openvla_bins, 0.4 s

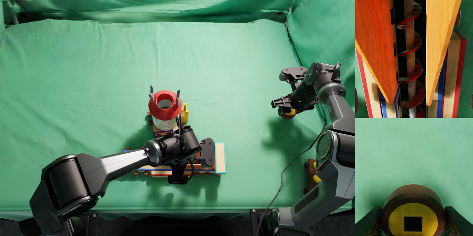R 369 -25 875, 0 40 92, 99 -11 5, 51. L 2 130 805, -3 33 94, -3 94 -33, 99. Camera 851, 1 -38 -92

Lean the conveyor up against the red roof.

128 128 128 128 128 128 24 127 128 138 124 127 129 254
